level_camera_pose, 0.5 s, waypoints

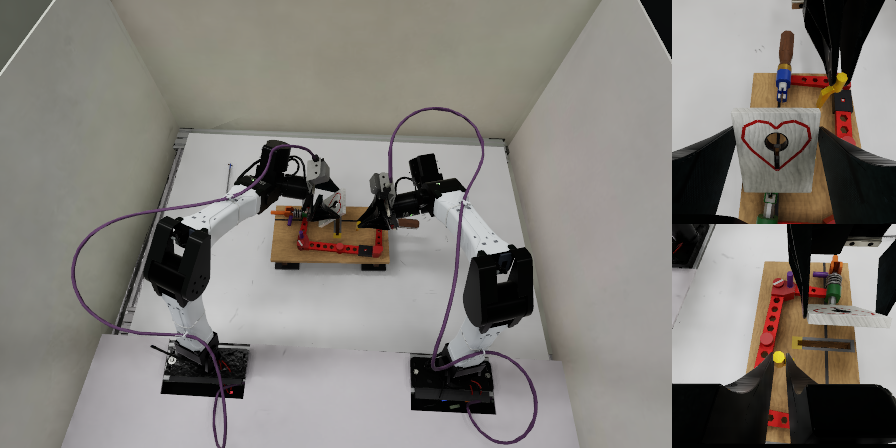R 64 796 430, -95 30 -7, -6 4 100, 11. L 1 804 494, 96 27 -2, -1 -1 -100, 76. Camera 984, 0 88 47, 100 0 0
R516699357405530493494504600011 L500701374596527498499499400076

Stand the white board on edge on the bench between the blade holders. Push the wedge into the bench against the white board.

R520697359405529495495501600000 L505704374596527499499501400058
